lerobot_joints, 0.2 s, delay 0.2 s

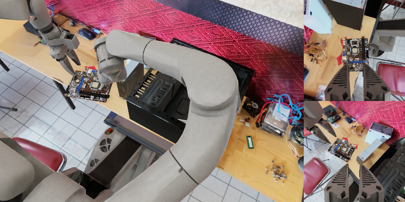R joints 29 -20 -108 -109 150 -37 -43, 444 135 207, 27 32 -91, 74 -68 -2, 43. L joints -60 72 161 -108 -39 36 -55, 452 377 133, 7 -15 -99, -94 -35 -1, 55. Camera 51 -282 957, 45 26 -86, 50 -86 0
{"right_j1.pos": 29.1, "right_j2.pos": -20.5, "right_j3.pos": -108.3, "right_j4.pos": -109.2, "right_j5.pos": 149.6, "right_j6.pos": -37.0, "right_j7.pos": -43.3, "right_grip.pos": 36, "left_j1.pos": -60.4, "left_j2.pos": 71.9, "left_j3.pos": 161.0, "left_j4.pos": -107.6, "left_j5.pos": -39.3, "left_j6.pos": 35.8, "left_j7.pos": -54.7, "left_grip.pos": 46}

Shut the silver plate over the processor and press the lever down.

{"right_j1.pos": 31.6, "right_j2.pos": -35.1, "right_j3.pos": -109.8, "right_j4.pos": -121.5, "right_j5.pos": 143.9, "right_j6.pos": -39.8, "right_j7.pos": -40.9, "right_grip.pos": 36, "left_j1.pos": -48.6, "left_j2.pos": 64.7, "left_j3.pos": 148.8, "left_j4.pos": -109.7, "left_j5.pos": -48.3, "left_j6.pos": 42.9, "left_j7.pos": -47.3, "left_grip.pos": 46}
